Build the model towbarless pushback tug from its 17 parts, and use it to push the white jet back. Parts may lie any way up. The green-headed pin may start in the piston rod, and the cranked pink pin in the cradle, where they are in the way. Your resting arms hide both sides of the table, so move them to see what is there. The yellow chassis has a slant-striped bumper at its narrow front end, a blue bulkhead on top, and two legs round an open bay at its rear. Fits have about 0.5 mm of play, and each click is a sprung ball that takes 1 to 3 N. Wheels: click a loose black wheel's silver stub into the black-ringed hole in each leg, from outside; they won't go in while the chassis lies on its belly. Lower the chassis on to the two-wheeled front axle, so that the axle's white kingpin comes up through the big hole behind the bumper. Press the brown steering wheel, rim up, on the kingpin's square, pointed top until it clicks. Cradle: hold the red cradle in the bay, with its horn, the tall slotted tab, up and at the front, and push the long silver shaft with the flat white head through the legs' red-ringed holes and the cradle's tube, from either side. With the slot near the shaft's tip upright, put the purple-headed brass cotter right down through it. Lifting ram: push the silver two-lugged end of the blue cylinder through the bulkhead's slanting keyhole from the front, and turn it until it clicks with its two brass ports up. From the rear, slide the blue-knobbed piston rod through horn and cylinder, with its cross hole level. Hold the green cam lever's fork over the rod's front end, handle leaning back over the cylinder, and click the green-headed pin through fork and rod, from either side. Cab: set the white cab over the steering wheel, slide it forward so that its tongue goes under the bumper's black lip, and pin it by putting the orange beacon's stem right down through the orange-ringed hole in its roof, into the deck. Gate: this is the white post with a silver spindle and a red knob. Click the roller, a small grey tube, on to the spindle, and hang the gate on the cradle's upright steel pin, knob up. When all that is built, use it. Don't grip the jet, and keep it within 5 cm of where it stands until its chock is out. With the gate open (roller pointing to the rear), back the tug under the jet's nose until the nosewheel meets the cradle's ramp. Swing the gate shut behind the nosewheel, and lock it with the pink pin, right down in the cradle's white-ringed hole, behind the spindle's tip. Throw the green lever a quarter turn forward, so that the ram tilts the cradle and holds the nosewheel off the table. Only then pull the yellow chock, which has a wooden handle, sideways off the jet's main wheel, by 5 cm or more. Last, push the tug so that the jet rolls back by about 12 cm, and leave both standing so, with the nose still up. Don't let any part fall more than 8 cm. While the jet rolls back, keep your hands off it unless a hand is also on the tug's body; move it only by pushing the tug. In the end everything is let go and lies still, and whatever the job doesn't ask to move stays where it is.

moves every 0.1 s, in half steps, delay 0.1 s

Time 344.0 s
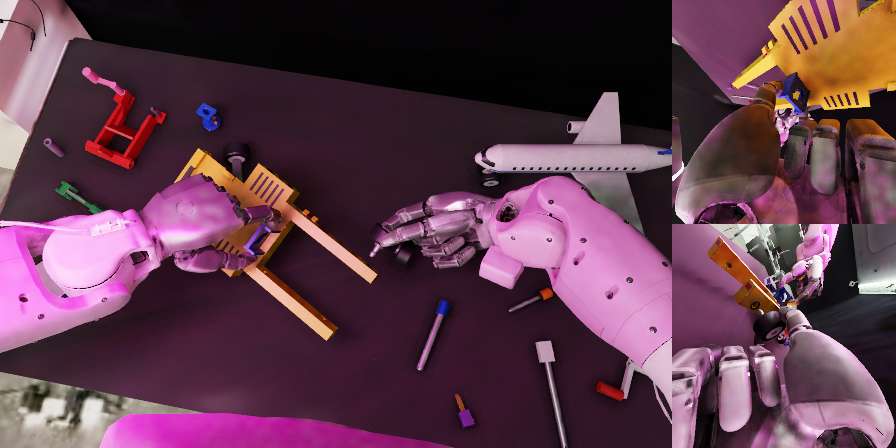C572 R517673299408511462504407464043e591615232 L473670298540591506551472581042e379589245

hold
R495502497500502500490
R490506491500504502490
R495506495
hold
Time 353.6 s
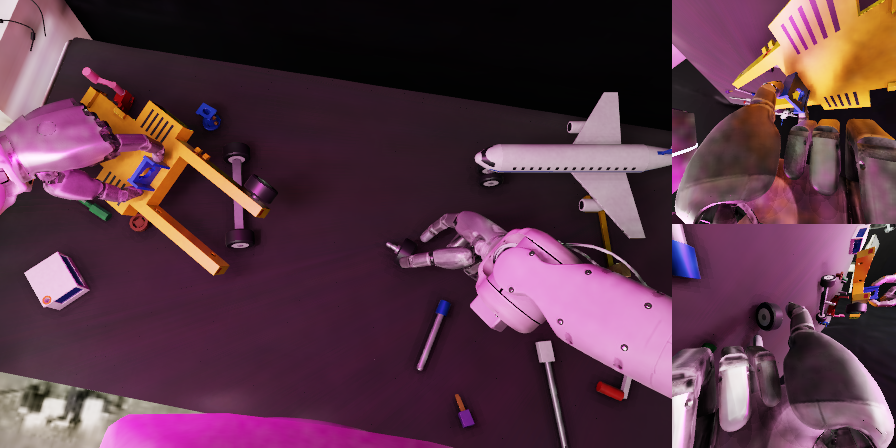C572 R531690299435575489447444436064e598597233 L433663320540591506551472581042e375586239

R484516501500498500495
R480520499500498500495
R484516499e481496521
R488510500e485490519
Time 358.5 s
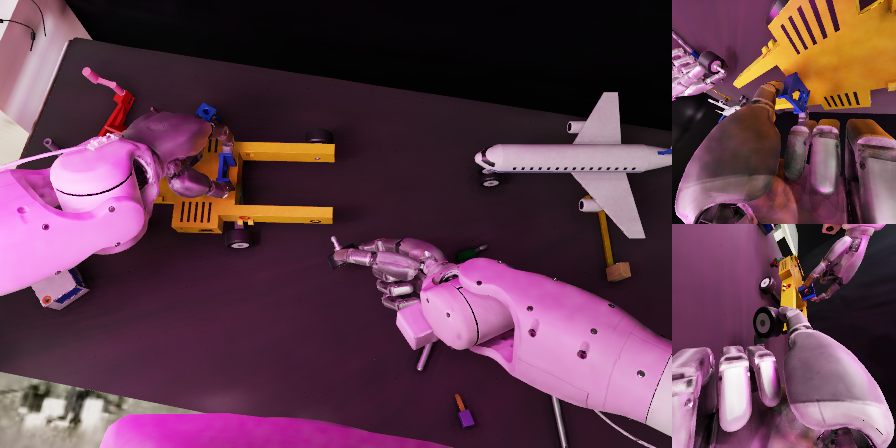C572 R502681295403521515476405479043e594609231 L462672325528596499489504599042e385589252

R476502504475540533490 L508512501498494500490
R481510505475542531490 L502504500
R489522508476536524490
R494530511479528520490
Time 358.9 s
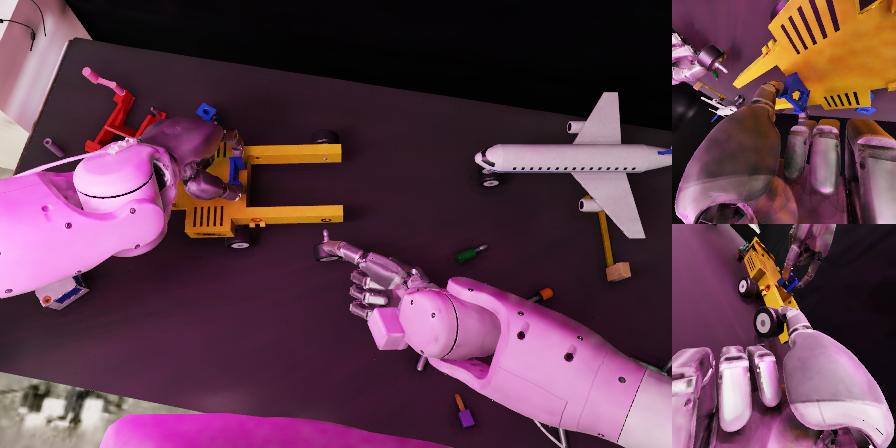C572 R498683297409505541495400502043e592618228 L462673325528596499487505599042e387590255

R496518513489514510490
R498504514 Le505490505
R500498510 Le505490505
L502496502
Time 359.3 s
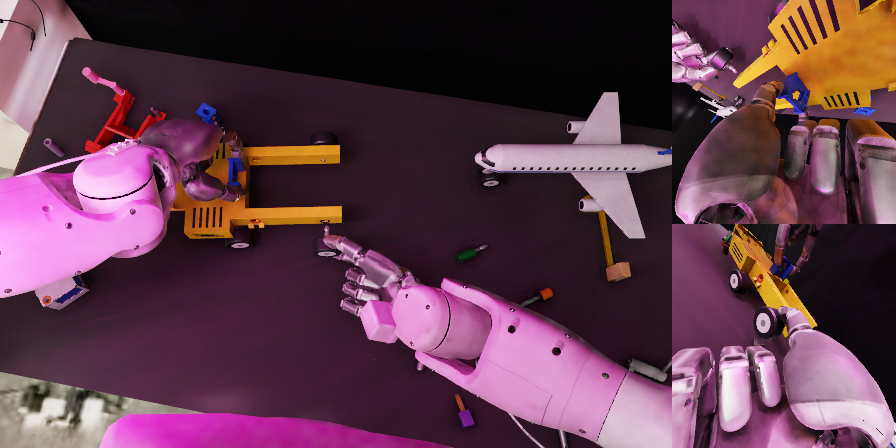C572 R497685299411503546500400507043e590621227 L462673325528596499487505599042e387589255

hold
hold
hold
hold
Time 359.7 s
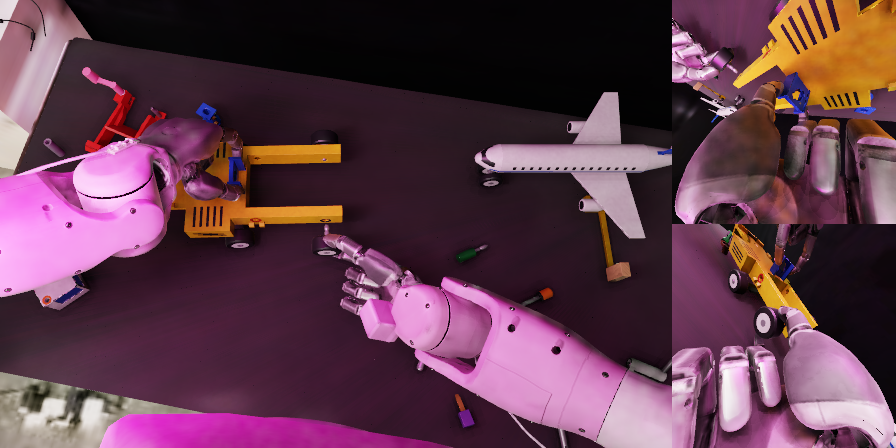C572 R497685299411503546500400507043e590621227 L462673325528596499487505599042e387589255

hold
hold
R499502504
R497504507498500500490
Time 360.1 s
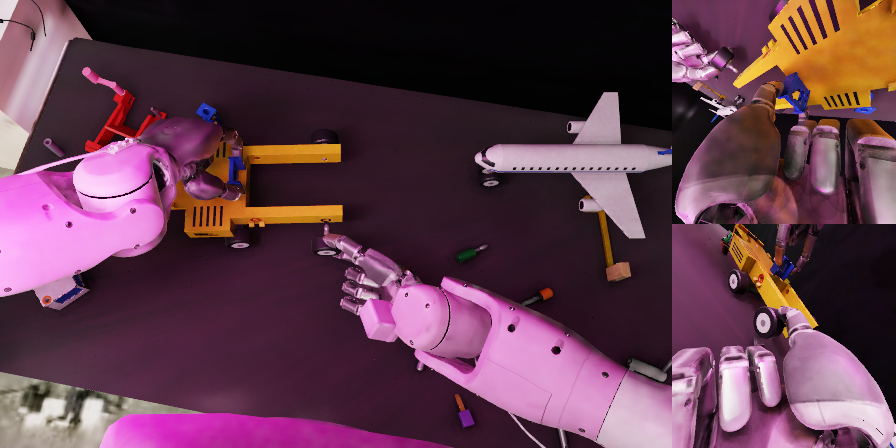C572 R497686300411503546500400507043e590622227 L462673325528596499487505599042e387589255

R499504504
hold
hold
hold
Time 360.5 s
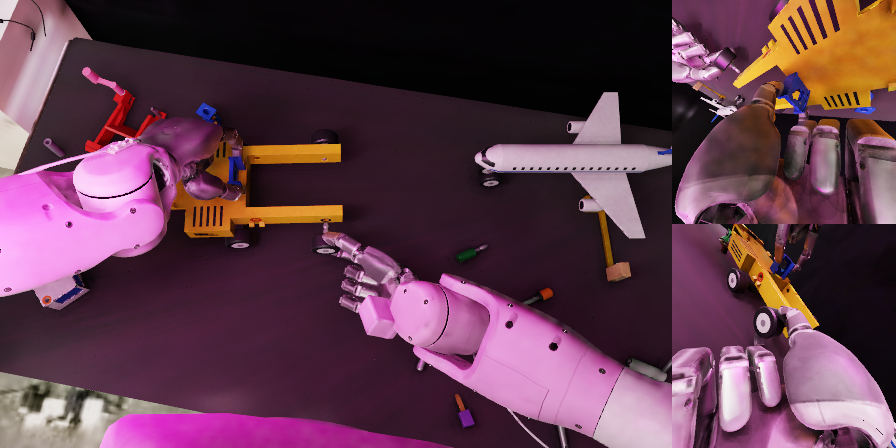C572 R497686300411503546500400508043e589622228 L462673325528596499487505599042e387588255

R498500502500498500490
R499500504
R501500504
R501500504
R499500506
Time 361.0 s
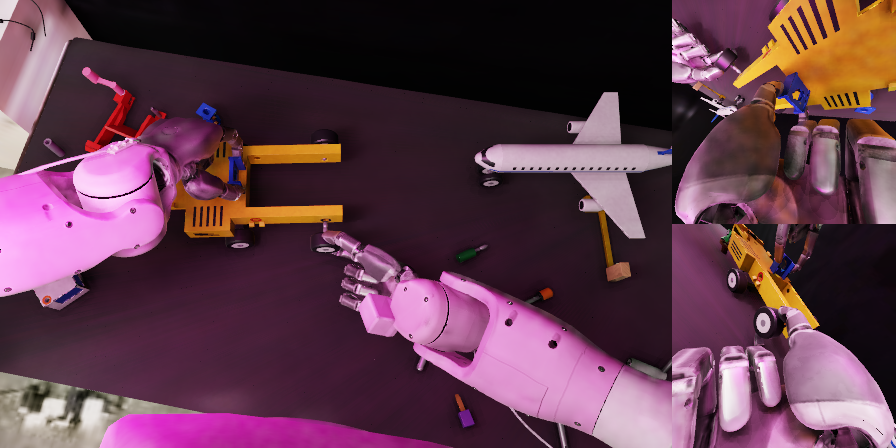C572 R497686301411503546500400508043e589622228 L462673325528596499487505599042e387588255

R499500508
R499500508
R499500506
R499498506
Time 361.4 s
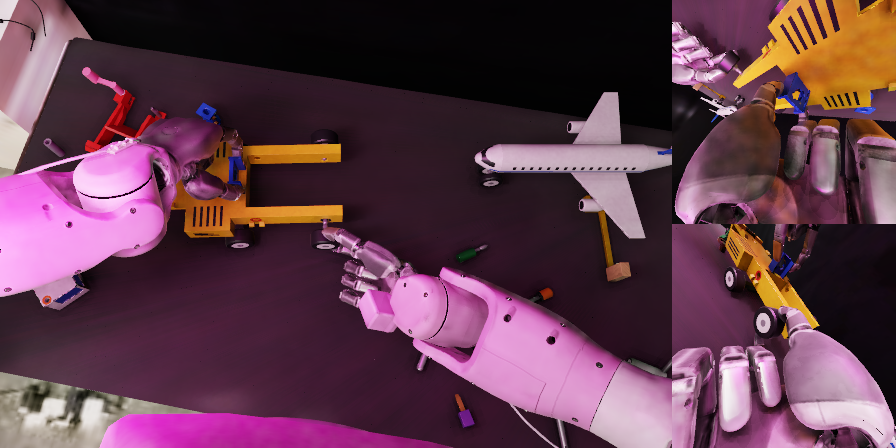C572 R497686302411503546500400508043e588622229 L462673325528596499487505599042e387588255

R499498508
R499500508
R499500506
R499498506
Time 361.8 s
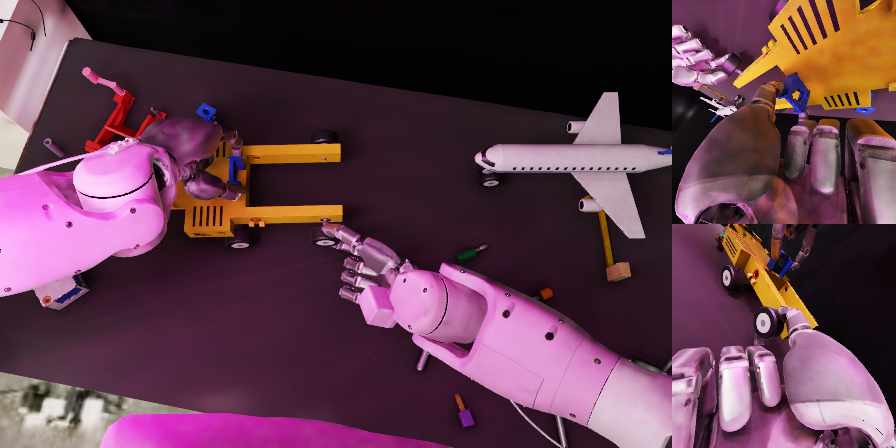C572 R497686304411504546500400508043e588622230 L462673325528596499487505599042e387588255

R499498506
R499500508
R499500508
R499498506
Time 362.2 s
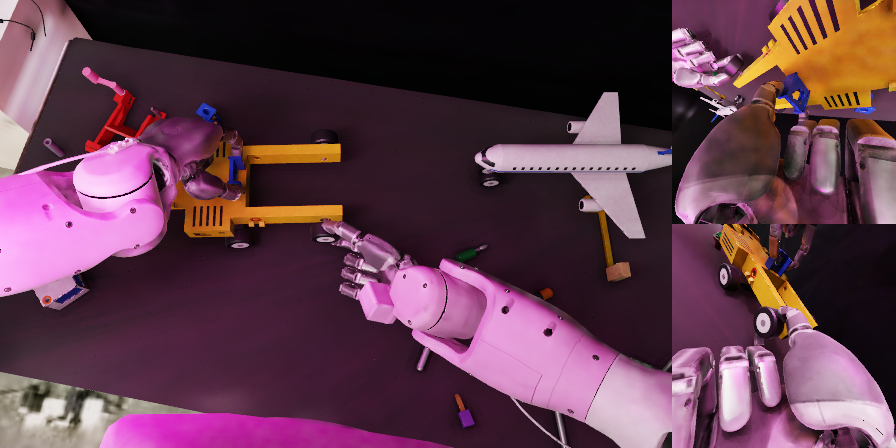C572 R497686305411504546500400508043e587622230 L462673325528596499487505599042e387588255

R499498506
R499500506
R499500506
R499498508
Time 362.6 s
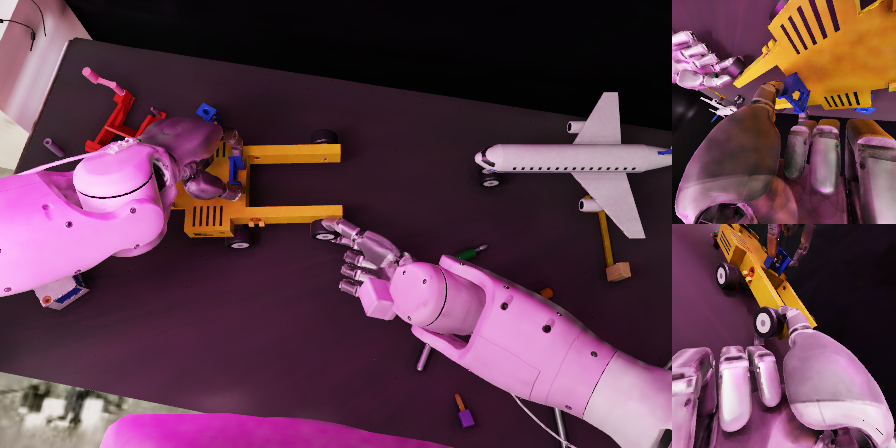C572 R496686306411504546500400508043e587622231 L462673325528596499487505599042e387588255

R500498510
R500500500
R500500500
hold
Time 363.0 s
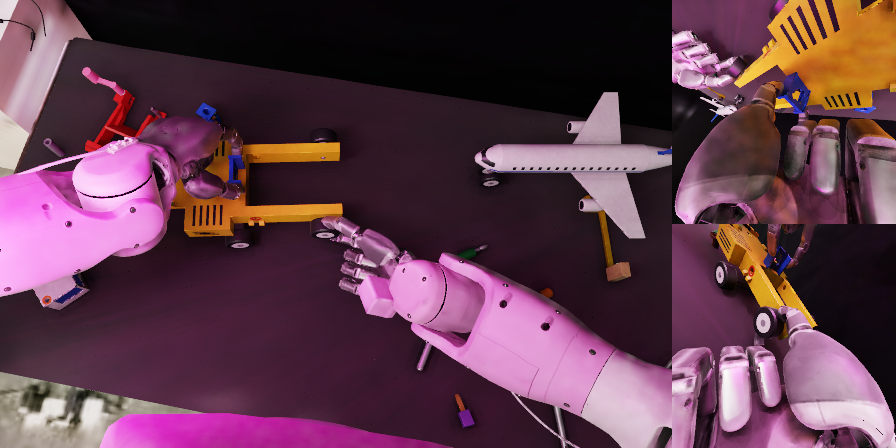C572 R496686306411504546500400508043e586622231 L462673325528596499487505599042e387588255

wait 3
R500498502500500500530
R500498502500500500530
R500498502500500500525
R500500500500500500505
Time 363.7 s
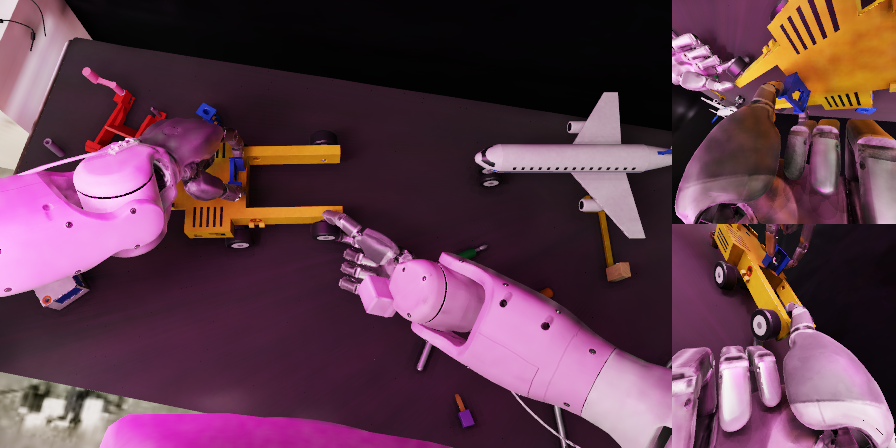C572 R496686307411504546500400508067e587621231 L463673324528596499487505599042e387588255

hold
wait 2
R509500494
R519500491
R532500485
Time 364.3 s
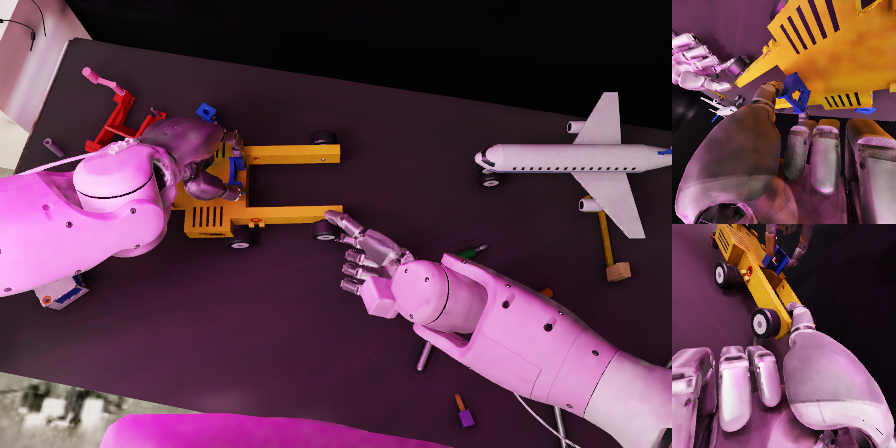C572 R498686306411503546500400508068e588621230 L462673325528596499487505599042e387588255

R541498479
R534500484
R523500490
R511500494
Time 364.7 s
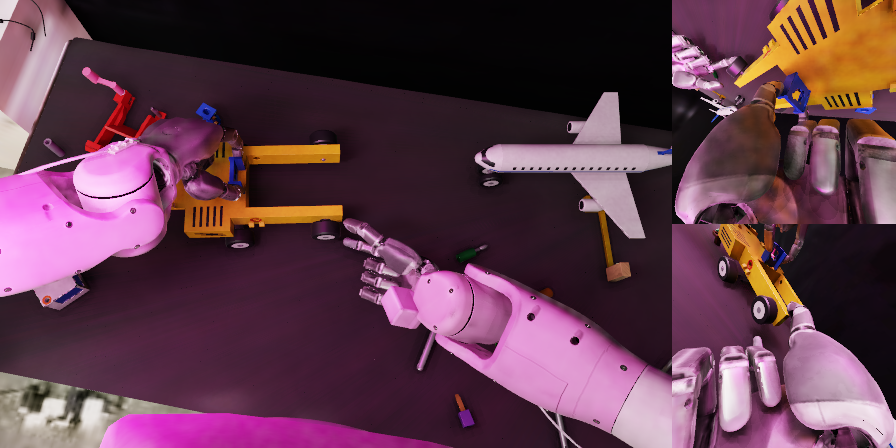C572 R505686302411503546500400508068e592619227 L462673325528596499487505599042e387588255

R504500497
hold
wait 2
R522492500502502500500 L508480501
R545482501504502501500 L516460501
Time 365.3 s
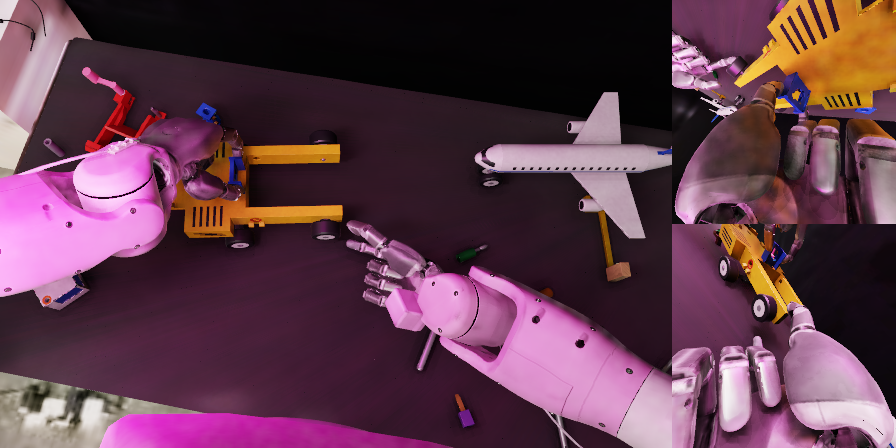C572 R507685302411503546500400507068e595617224 L463672325528596499487505599042e388588256

R573468502509504503500 L547448504500498498490
R595460500511508502500 L572444506500496498490
R606458501511508502500 L592472507502496498490
R606456501511508502500 L599502508502496498490
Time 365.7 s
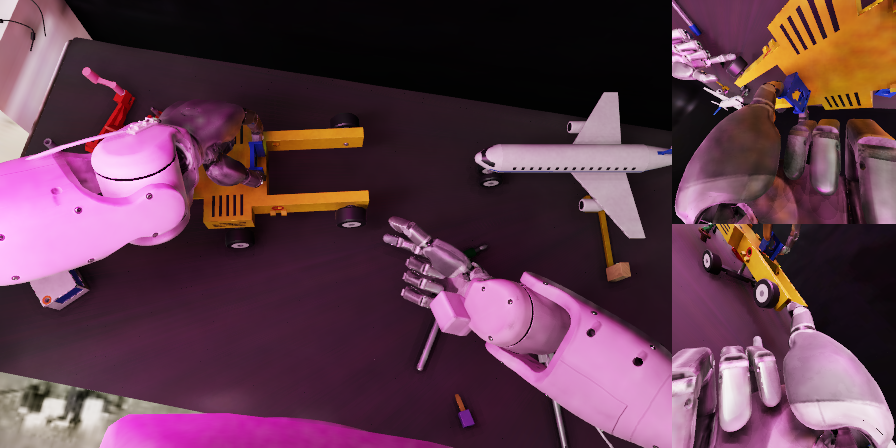C572 R525677302413498550503400500068e603611216 L476662326529596500483505598042e394585261

R603456499511508502500 L582534505500498498490
R603458499511508502500 L562544508502498500490
R604458501512508502500 L534546498e551506524
R604456501512506500500 L516528499
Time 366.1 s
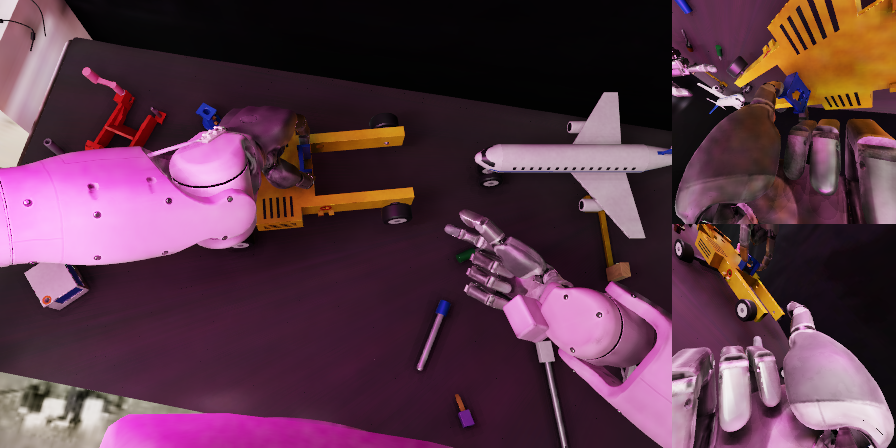C572 R547668302416492554504400492068e610604206 L489670327530595501481505598042e407583269

R601456499510506500500 L506514499
R603456499511508502500 L504504497
R601458499511508504500 Le517474507
R599460500511508502500 Le522468509
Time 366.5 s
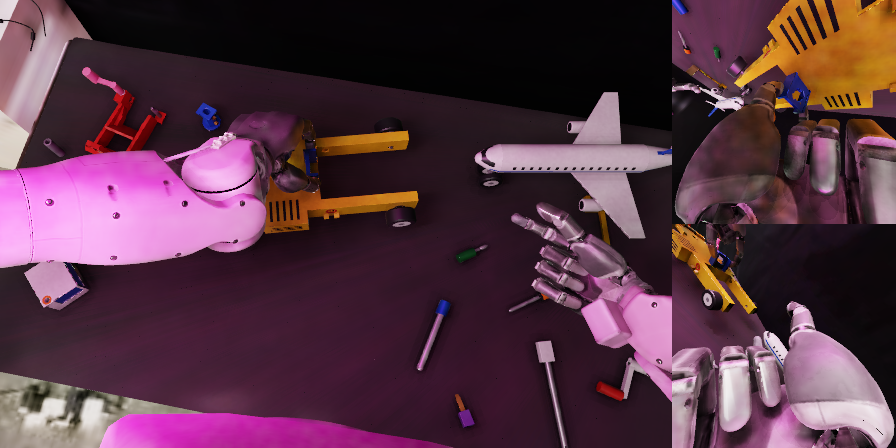C572 R569659302419486557505402483068e613598197 L490673327530595500481506598042e410583270

R573470500508506501500 L502496502
R547480500504504501500
R522490500
R506496501 Le515480504
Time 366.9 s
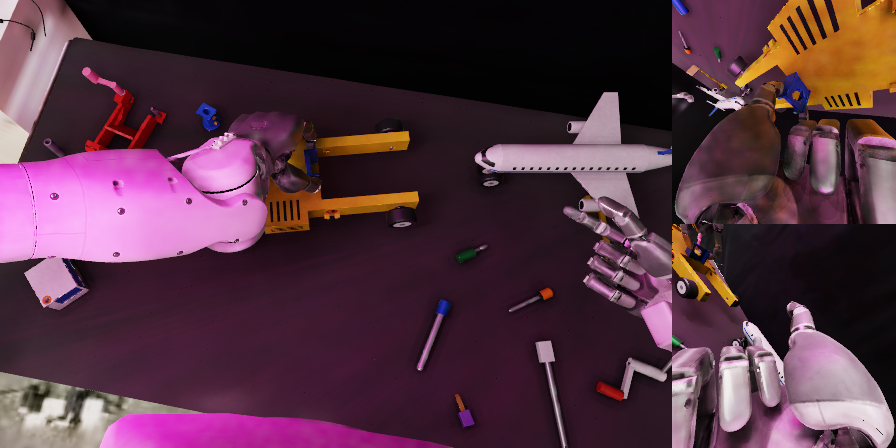C572 R580654302421483559505402480068e614596194 L490672327530595501481505598042e412580271

Le513482504
hold
hold
hold
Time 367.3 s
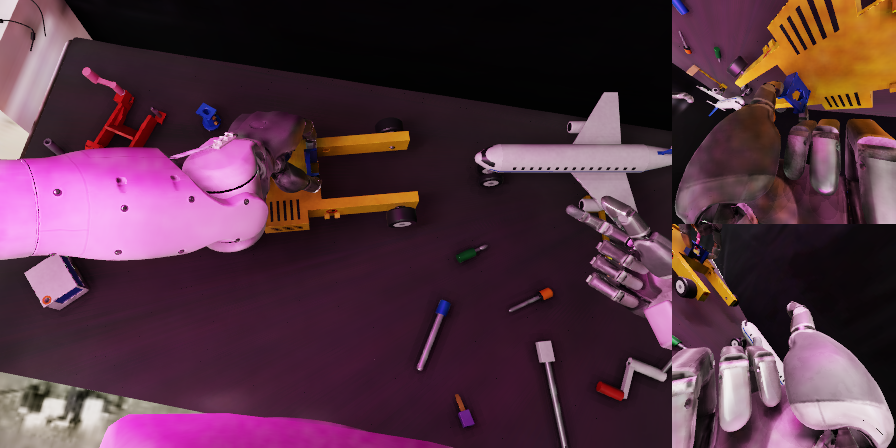C572 R580654302421483559506402480068e614596194 L490672327530595501481505598042e413579272

hold
hold
hold
hold
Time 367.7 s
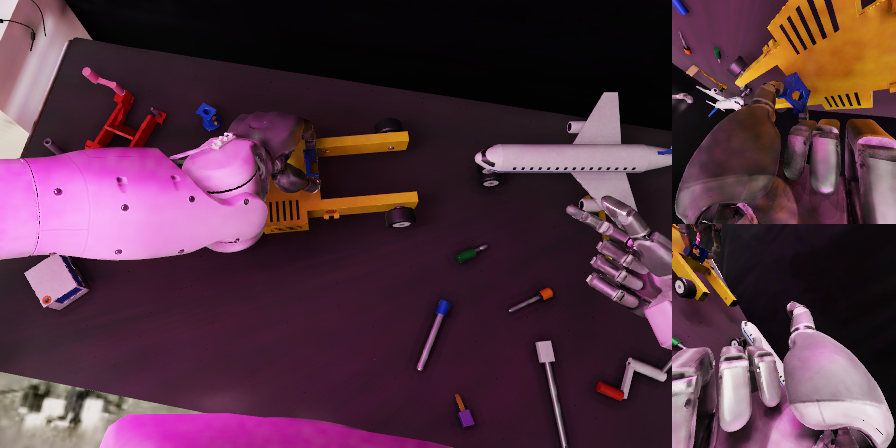C572 R580654302421483559506402479068e614596194 L490672327530595501481505598042e414579272

L500504500
L502506500502500498490
L502508500
L500508500e521482507
L500506500e525474506
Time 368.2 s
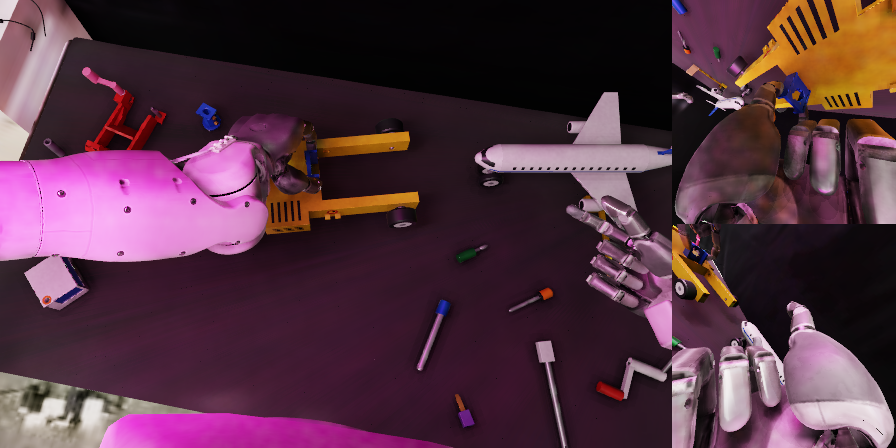C572 R580654302421483559506402479068e614596194 L490674327531595501481505598042e415579272

L502502502
L500504500
L500506500
L500508500e523484504
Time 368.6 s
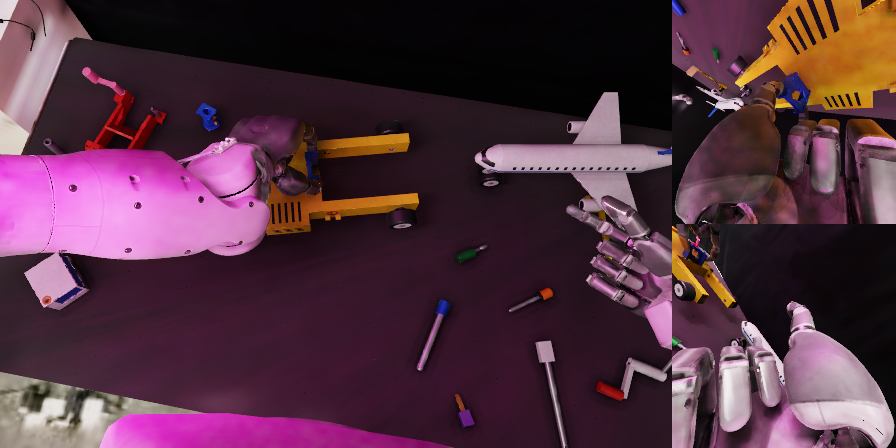C572 R580654302421483559506402479068e614596194 L490674327531595501481505598042e418576273

L500508500e527480506
L502504502
L500506500
L500506500
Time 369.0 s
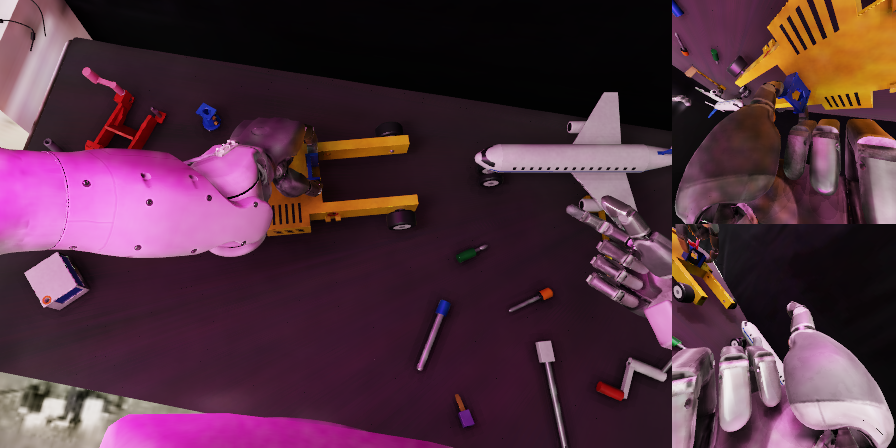C572 R580654302421483559506402479068e614596194 L491676327531595501481505598042e422574274

L500506500e521488503
L500508500e525486504
L500506502
L498506500
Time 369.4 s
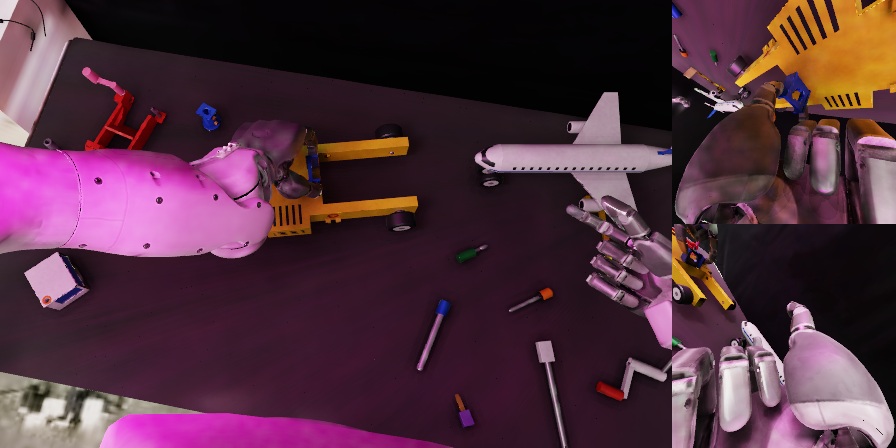C572 R580654302421483559506402479068e614596194 L491677327531595501481505598042e425573274

L500506500
L500508500e519492503
L500508500e523490502
L500504500
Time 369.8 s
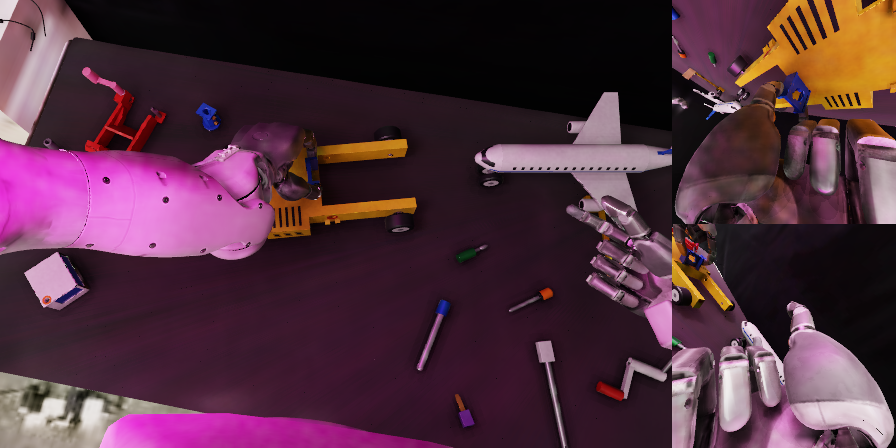C572 R580654302421483559506402479068e614596194 L490679327531595501481505598042e426573274

L500506500
L500508500
L500508500
L500506500e516496501
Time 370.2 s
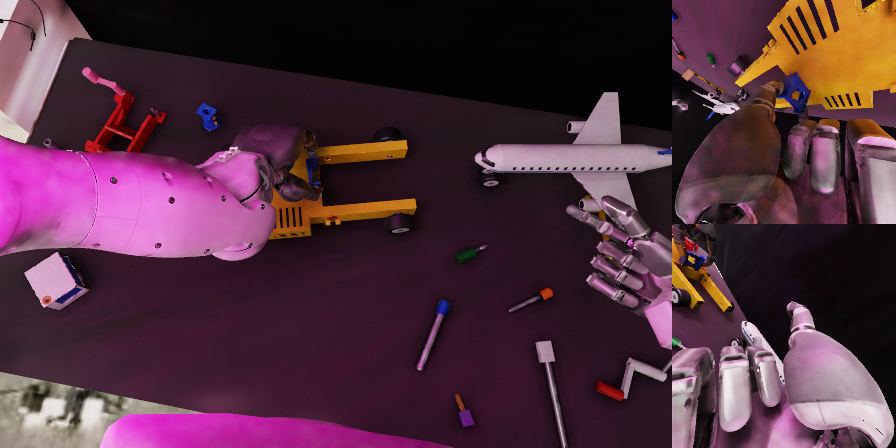C572 R580654302421483559506402479068e614596194 L490680327531595501481505598042e428573275

L500506500e518494501
L500506502
L500506502
L500508500
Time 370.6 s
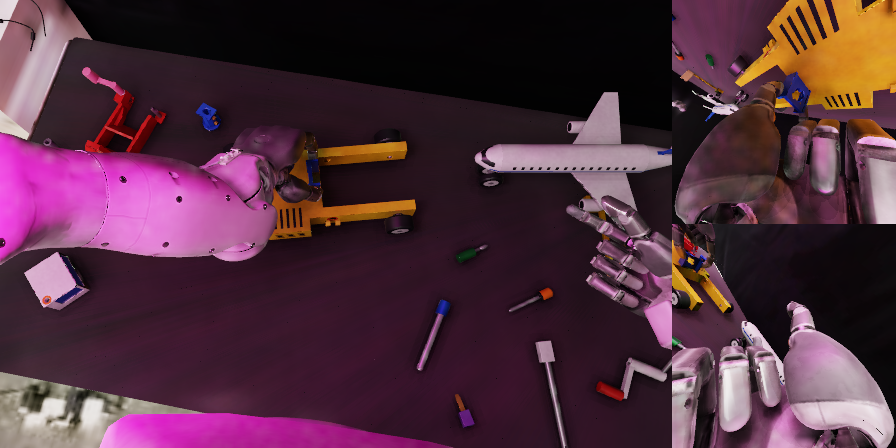C572 R580654302421483559506402479068e614596194 L490681327531595501481505598042e430573275

L500508500
L500504500
hold
hold
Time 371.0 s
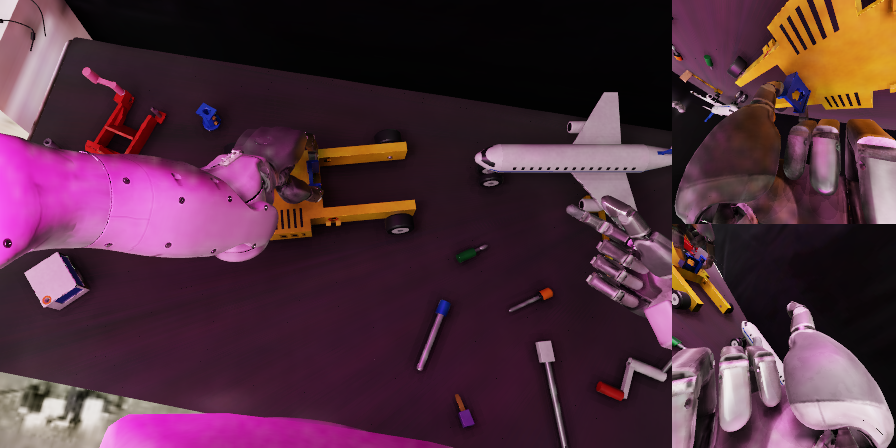C572 R580654302421483559506402479068e614596194 L491682327531595502481505598042e430574275

hold
hold
L498502498500500500526
L498502498500500500526
L500500500500500500522
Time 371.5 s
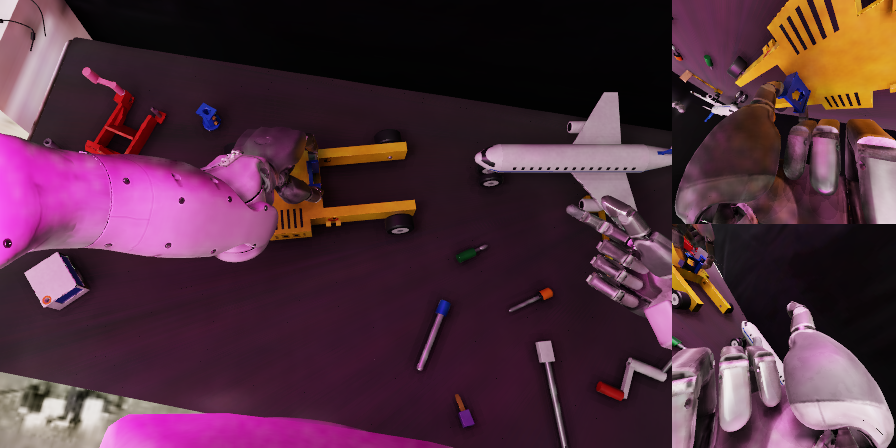C572 R580654302421483559506402479068e614596194 L490682327531595502481505598060e430574275

L500500500500500500505
hold
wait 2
L496490499
L494480499
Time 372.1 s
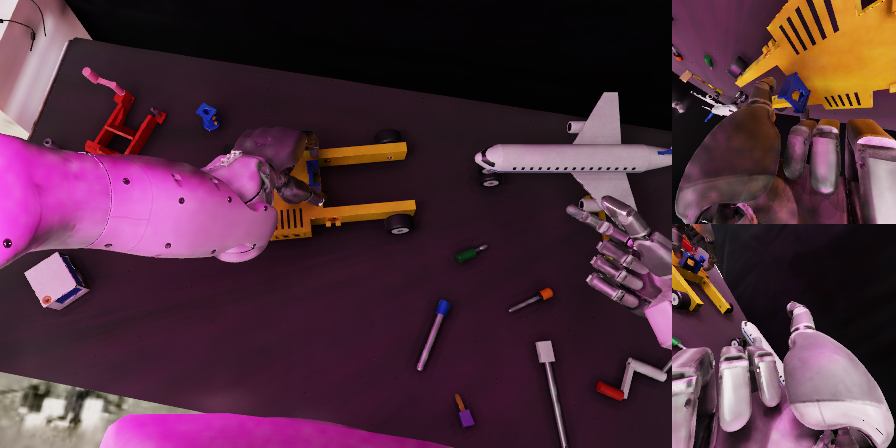C572 R580654302421483559506402479068e614596194 L490681327531595501481505598063e429572275

L488464502
L486456500
L488464502
L492476501
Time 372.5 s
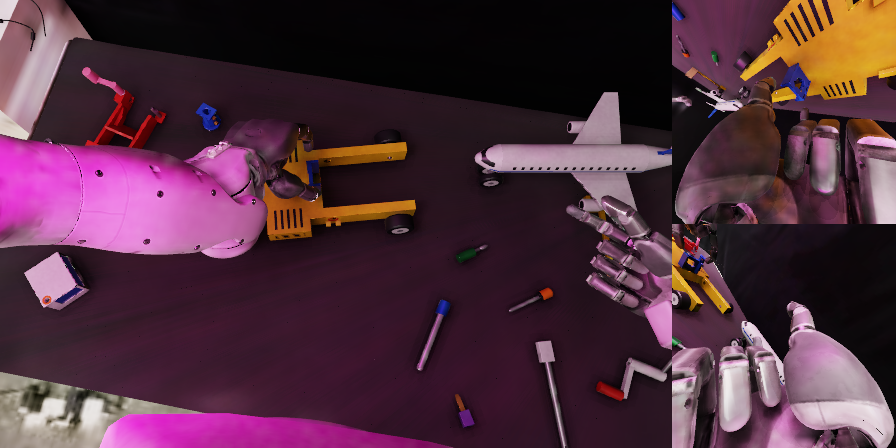C572 R580654302421483559506402479068e614596194 L488674327531595501481505598063e427568274

L494488501e506484497
L498496500e510490498
hold
hold
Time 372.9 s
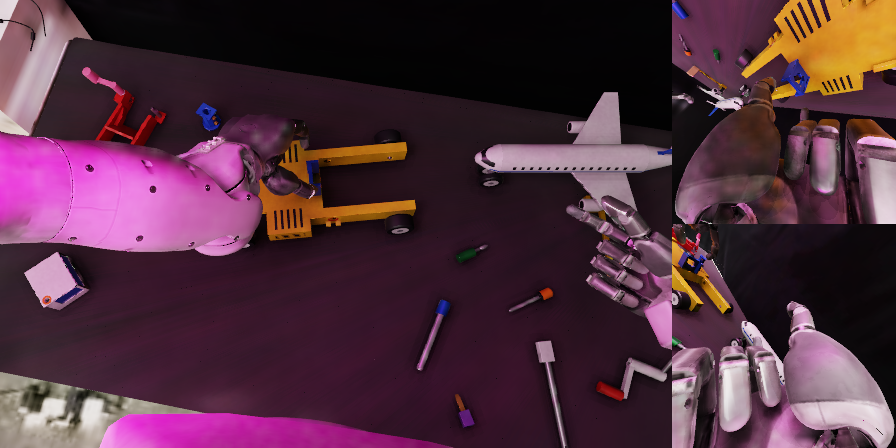C572 R580654302421483559506402479068e614595193 L487673327531595501481505598063e426564273

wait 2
R500510490496496488495 L486478502501496496500
R499518480490494475495 L472458503505492493500
R499528468481492461492 L437446509510478486494
R499538458476488451494 L406442510515468479494
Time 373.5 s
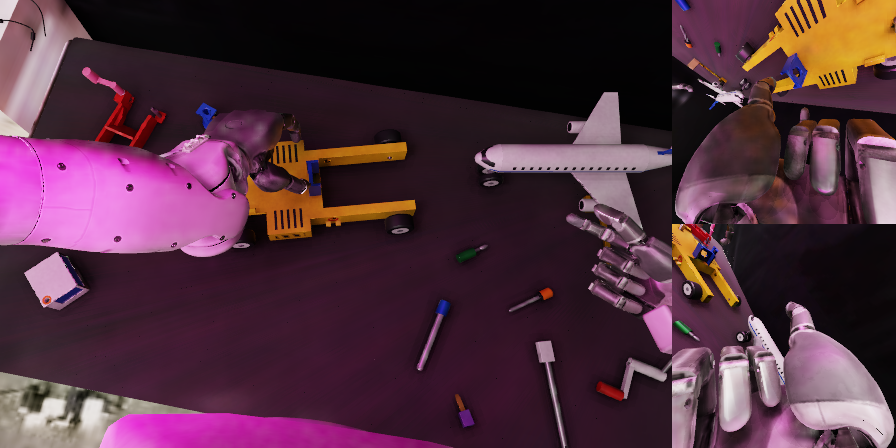C572 R580658298417503556488401488062e615593191 L481665327537593508474502597062e419562270

R501538455475486447493 L391456512516462475493
R499538458475488447500 L386470511518460475500
R499538458475488447495 L382486510518460473500
R499540458475486447500 L382494510518460473500
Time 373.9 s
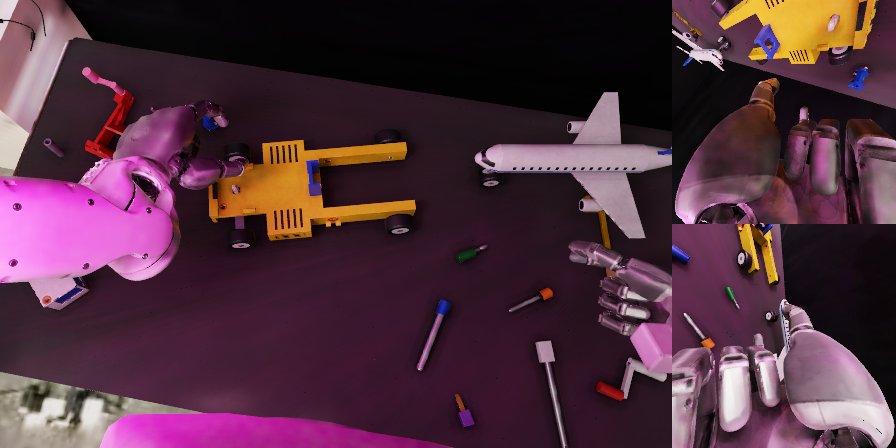C572 R580667288422546543451413503053e615589190 L457658330548582532447498585055e399566260

R497540458475486447495 L380508508518458473494
R499538456473484438500e485384604 L376516509518456473494
R509544446469484426495e466364637 L367532506514456475500
R528548435465482415500e437354667 L371542503514458475500
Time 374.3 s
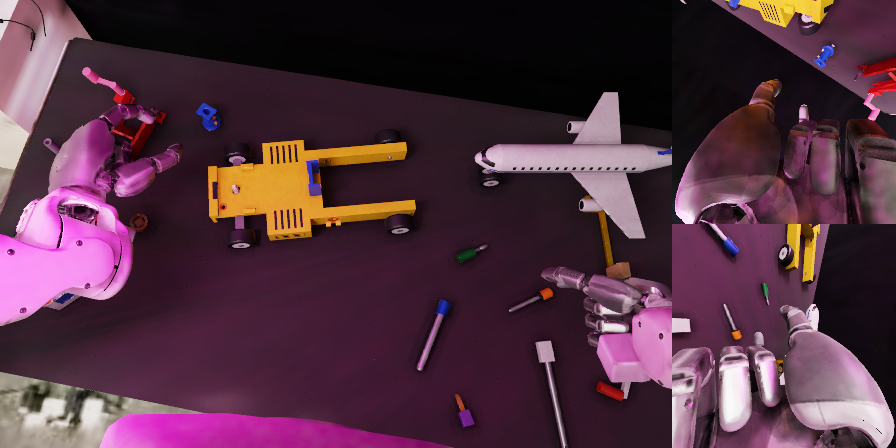C572 R574675282434570528430429509045e611579204 L434659333550566556425500566048e379586244

R539544433467482410500e403368683 L368554502516458475500e474632393
R526536451472484428500e380422666 L348568503520452472500e491640388
R501540457474484443500 L328590500520448472500e513656382
R495542458475484447500 L311614495520442472500e530658388
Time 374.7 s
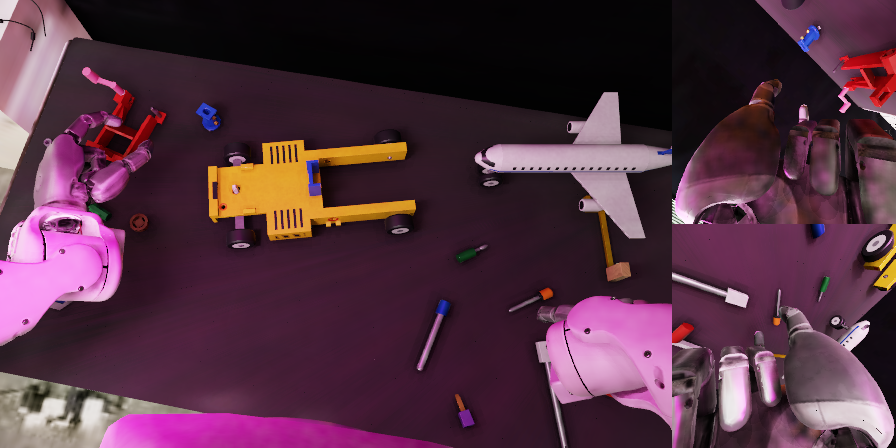C572 R579684269480598503403480510043e591563235 L424664337549553569417506555048e376606231

R495530468481488461500e374510596 L323618485512448478500e536636403
R495520481487492474500 L358610473506460485500e540606422
R498510490494496489500 L431566475501482494500e524552462
L489518494
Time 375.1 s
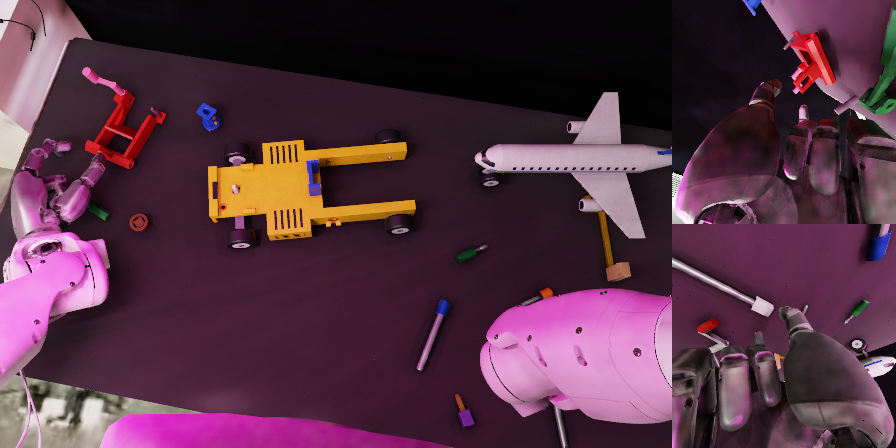C572 R578689265501600493400501506043e571564251 L400681335537544582407512535048e381623220

hold
hold
hold
R500510498 L504504510
R502522498500500498500 L507508519500504500500
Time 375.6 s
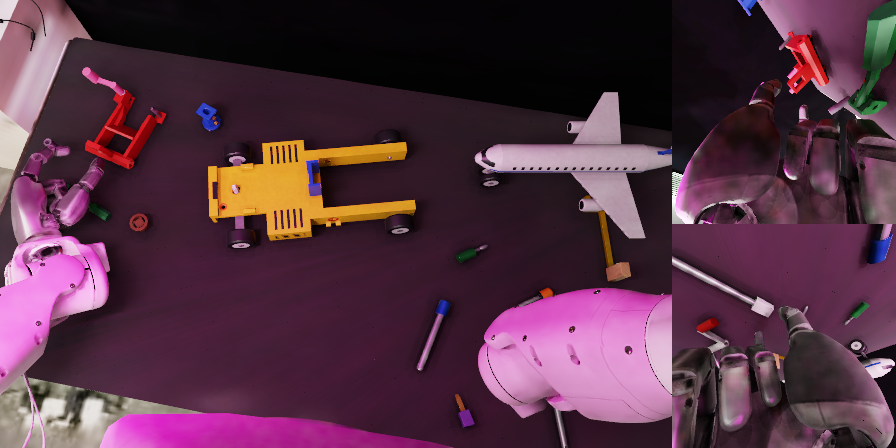C572 R578690264500600493400501505043e568565252 L400681336537543582407512535048e383625220

R504532499502500498493e463528520 L511512529500504500492
R502538500502498498493e465534520 L514514534500504500492
R500528498500498498494 L513510526500502498494e530530507
R500518498 L509506517e524526498
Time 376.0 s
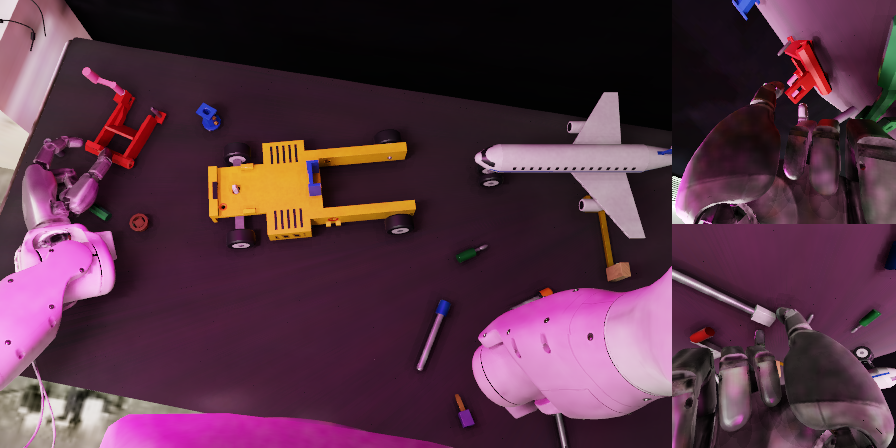C572 R578696264502600493400502505034e563570255 L402683342539543581408512538039e386628223

R500512502500502500487 L503506506500500500487
R501508504500502500488e471504509 L501498504500500500488
R500504502500500500476e471500507 L500498502500500500472
R498502502500498500482 L500500500500500500477
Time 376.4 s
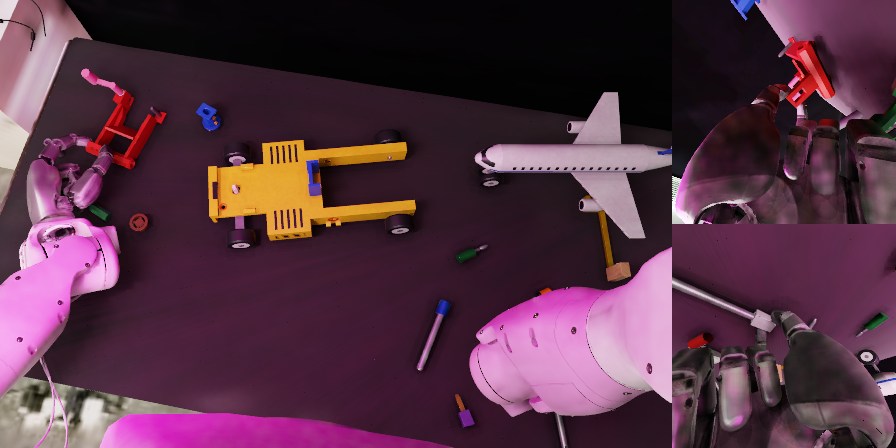C572 R578698265502600493400502505018e561572256 L403684343539543581408513537023e388631223

R500500500500500500485 L500500500500500500480
R500500500500500500485 L500500500500500500480
R500500500500500500485 L500500500500500500480
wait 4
R500490500 L500488500
R500478500 L500478500
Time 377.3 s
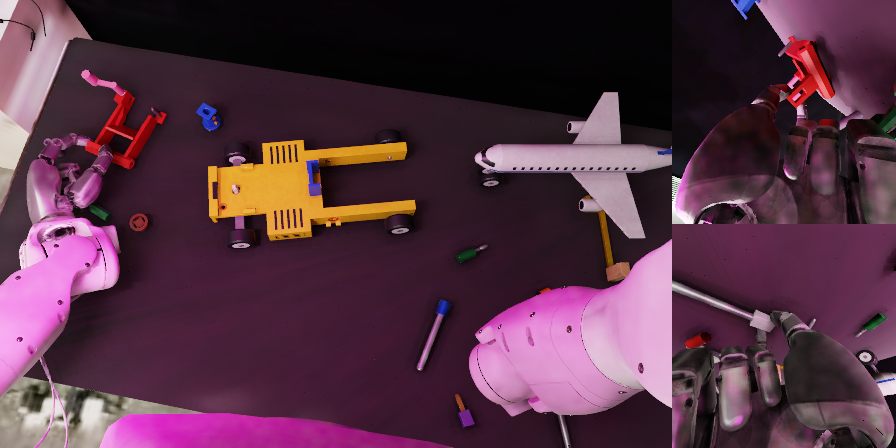C572 R578698265502600493400502505017e560571256 L403683343539543581408513538023e388630223

R500476500 L498476500
R500478500 L498478498
R502488500e482486501 L498488498e500504490
Re482496503 L498496500e507510491
